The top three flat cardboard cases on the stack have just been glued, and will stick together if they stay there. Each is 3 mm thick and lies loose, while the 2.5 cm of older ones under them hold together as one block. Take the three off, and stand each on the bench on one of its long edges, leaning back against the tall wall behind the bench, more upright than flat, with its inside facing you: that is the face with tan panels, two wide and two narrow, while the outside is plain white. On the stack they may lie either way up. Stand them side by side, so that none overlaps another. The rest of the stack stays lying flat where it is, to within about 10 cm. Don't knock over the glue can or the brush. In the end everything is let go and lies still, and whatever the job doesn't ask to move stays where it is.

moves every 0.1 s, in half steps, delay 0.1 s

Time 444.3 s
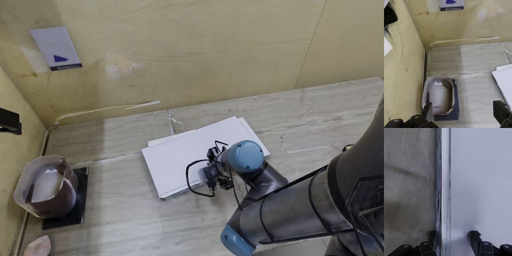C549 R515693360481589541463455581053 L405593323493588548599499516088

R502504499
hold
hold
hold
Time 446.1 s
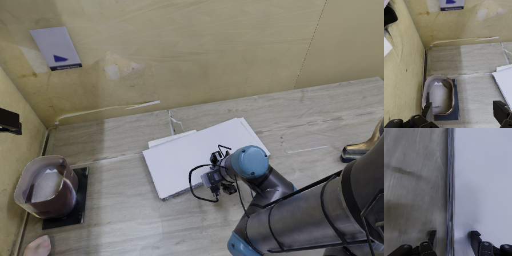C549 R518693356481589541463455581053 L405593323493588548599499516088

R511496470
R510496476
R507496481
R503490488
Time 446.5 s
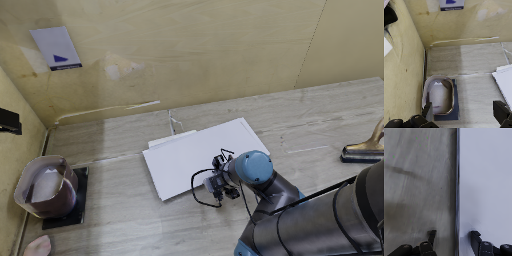C549 R520693352481589541463455581053 L405593323493588548599499516088

R499482494
R499478498506500501490
R498476501511500505490
R497480505520500509480
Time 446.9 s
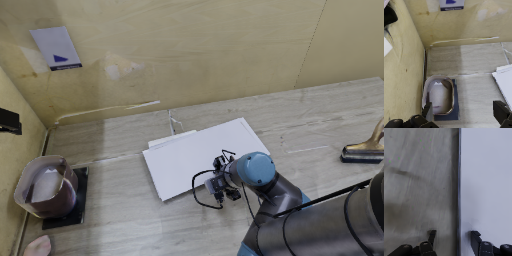C549 R520692351481589541463455581053 L405593323493588548599499516088

R494484509528500513480
R489494520532500514487
R485500527533500516490
R486502525528500513500
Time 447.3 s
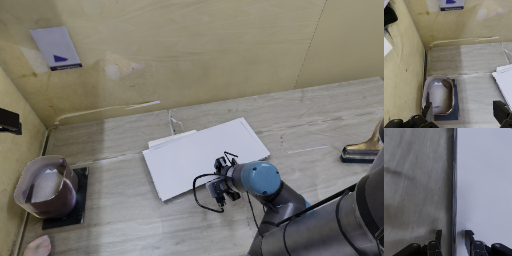C549 R520691352478584550465445576035 L405593323493588548599499516088

R486504525520500509500
R488504524511500505500
R492502517505500503467
R493500513503500503467
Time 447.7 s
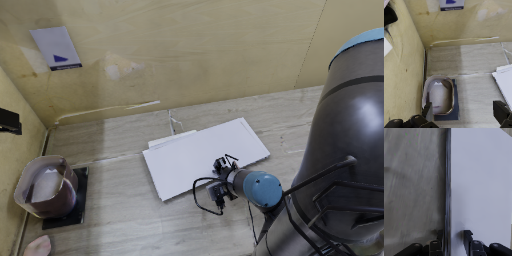C549 R518691355474578557467438571033 L405593323493588548599499516088

R494498507501500502467
R495496503
R496490501500500500477
R498486500500500500480
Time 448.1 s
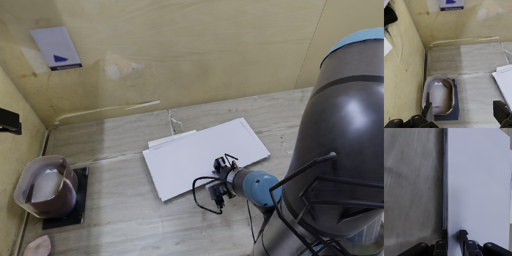C549 R518691356474577558468437570020 L405593323493588548599499516088

R498474500500500500480
R498464500500500500480
R496462501
R495458503
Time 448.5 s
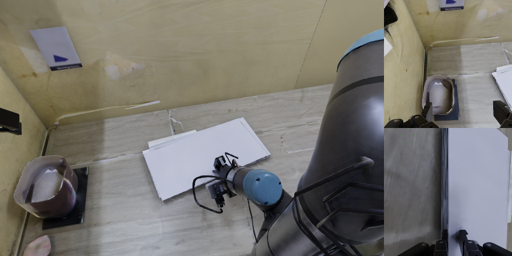C549 R518689356474578558468437570019 L405593323493588548599499516088

R495456505
R495452505
R494450507
R494448507502500500484
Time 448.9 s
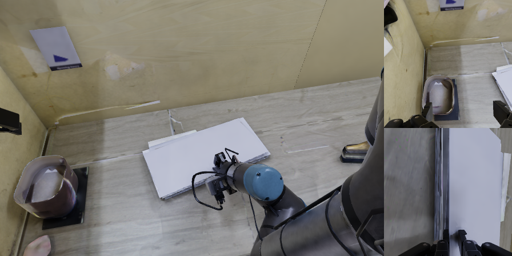C549 R518684356474578558467437570016 L405593323493588548599499516088

R494452507502500500485
R494452509502500500485
R493452513
R492450515
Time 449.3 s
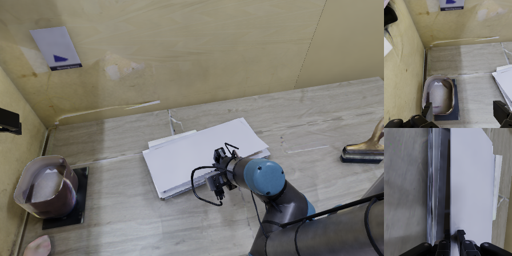C549 R517679357474577558467437570014 L405593323493588548599499516088

R492450517
R492450517
R492450517
R491450519
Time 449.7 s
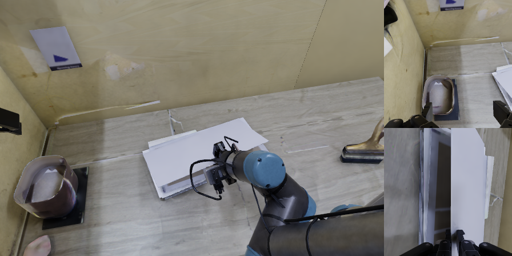C549 R517674358474577558467437570011 L405593323493588548599499516088

R489452520
R489452522
R488452524
R488452524
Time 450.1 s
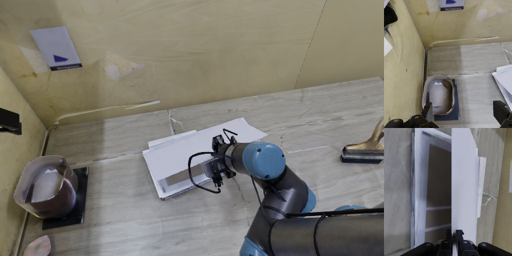C549 R516668361474577558467437570009 L405593323493588548599499516088

R488452524
R486454525
R485456527
R485456529
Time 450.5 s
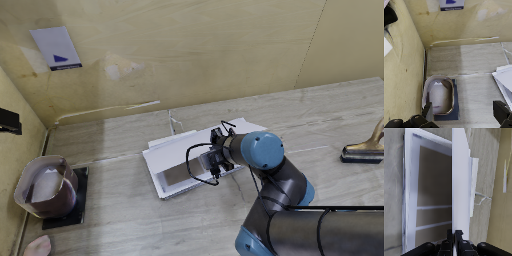C549 R514663364474577558467437570007 L405593323493588548599499516088

R484458531
R484458531
R484458531
R488466524
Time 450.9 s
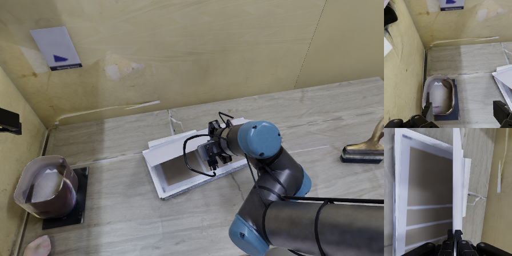C549 R512658367474577558467437570005 L405593323493588548599499516088

R490464522
R491462520
R491458519
R491454520
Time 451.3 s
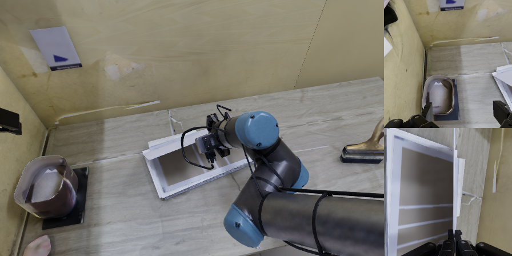C549 R511655370474577558467437570004 L405593323493588548599499516088

R489452520
R489450520
R489448520
R492456517
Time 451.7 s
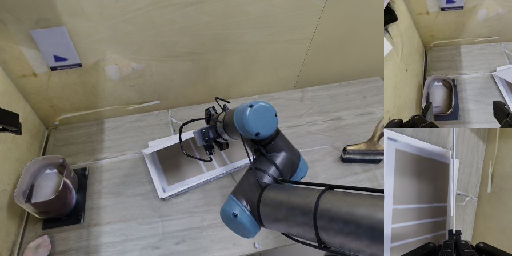C549 R510650372474577558467437570004 L405593323493588548599499516088

R493466511
R496478507
R497486503
R497490503
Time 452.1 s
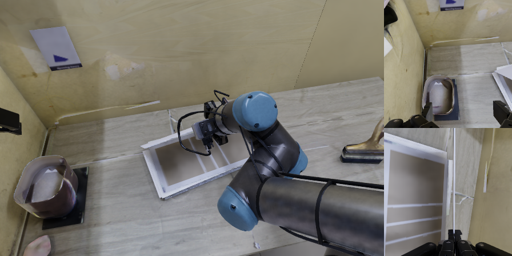C549 R510646374474577558467437570004 L405593323493588548599499516088

R500492502
R500494502
R500496502
hold
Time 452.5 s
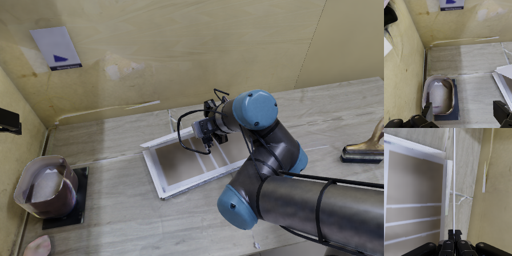C549 R509645374474577558467436570004 L405593323493588548599499516088

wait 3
R501500504
R507496522497502497497
R515492547496504493497
R530488581491506487497
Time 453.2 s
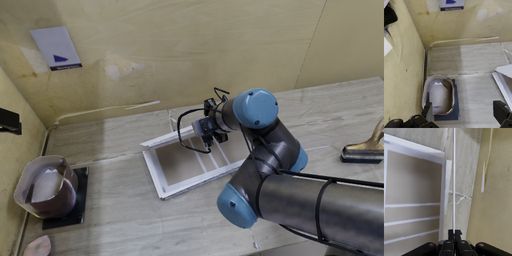C549 R510645375474577558468436570004 L405593323493588548599499516088

R546484616488508483497
R571482649484510480497
R599480678481512477497
R632482703477514478497
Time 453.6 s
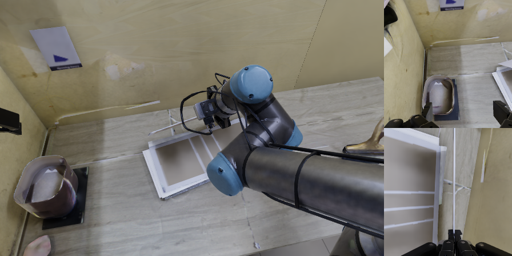C549 R514643387481581555466442574004 L405593323493588548599499516088

R668484717473514477497
R642490670477512484497
R672494673475512486497
R706500671472514487497
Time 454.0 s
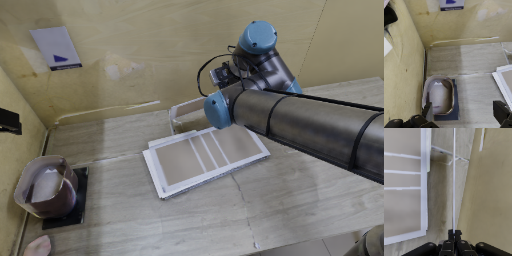C549 R531640411492587548466452581004 L405593323493588548599499516088

R669502633478510490497
R710506637475512492497
R744510633472512495497
R700510602478510497497
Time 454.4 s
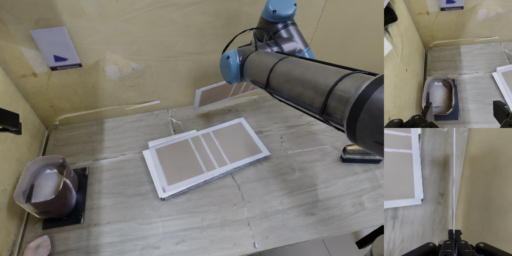C549 R550640428497591540467461586004 L405593323493588548599499516088

R736514598475512500497
R760518583475512502497
R710516561481510504497
R732520552481510504497
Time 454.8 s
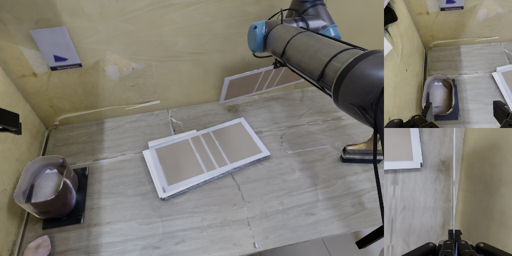C549 R581641442500595530472471592004 L405593323493588548599499516088

R740522537480510506497
R747526525482510508497
R740526512482510508497
R707524503486508509497
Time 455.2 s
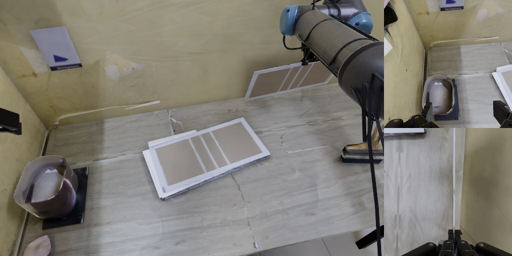C549 R609643448499597522476478595004 L405593323493588548599499516088

R655520496488506505497
R602514496493504504497
R559510496495502503497
R530506497
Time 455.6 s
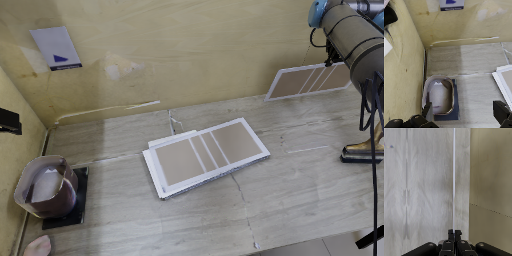C549 R628645448497598518480482596004 L405593323493588548599499516088

R513506497
R504504499
R502504499
hold
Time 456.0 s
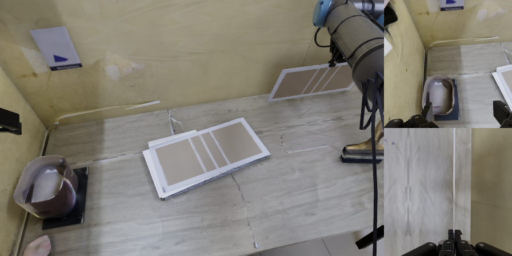C549 R632646448496598517480483596004 L405593323493588548599499516088

hold
R499514504
R500524508
R500528510
R500528510
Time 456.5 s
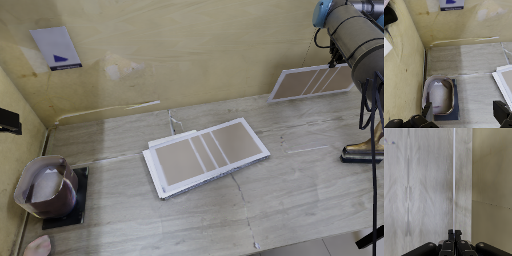C549 R632647448496599517480483597004 L405593323493588548599499516088

R499526506
R499522506500502500527
R499518506500502500527
R497514512506502501527
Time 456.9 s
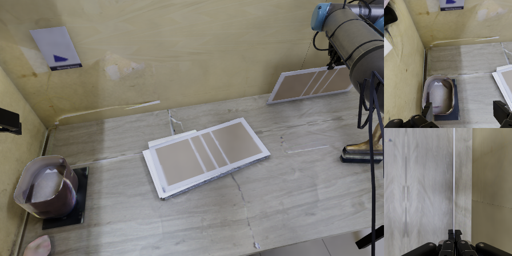C549 R632650449496598517480483596004 L405593323493588548599499516088

R493512519510502502527
R493508529516500502519
R491504539522500503505
R492502533520500503500
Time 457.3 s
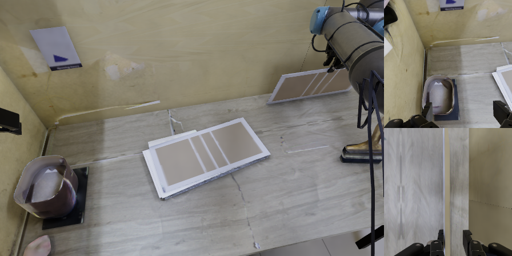C549 R632651451496598520481479596031 L405593323493588548599499516088

R491500537522500503500
R491500539521500505500
R493498531517500504500
R492498535519500505500
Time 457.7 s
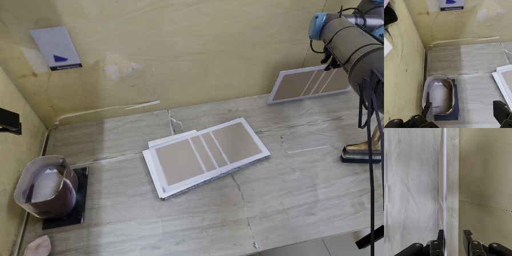C549 R631652456494596529481471594031 L405593323493588548599499516088

R491500537519500505500
R493502531517500504500
R492502535519500505500
R491502539522500503500
